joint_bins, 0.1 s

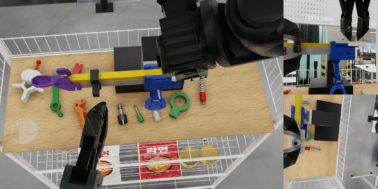R joints -103 -22 109 -85 -162 27 -74, 545 -68 242, 37 -16 -92, 4 -98 19, 21. L joints -14 46 -72 -125 -55 58 12, 482 94 204, 96 -26 4, 4 -1 -100, 24. Camera 239 38 774, 43 -3 -90, -8 -100 0

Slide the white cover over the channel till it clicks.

128 123 127 124 128 125 132 56 128 128 128 128 128 128 128 68
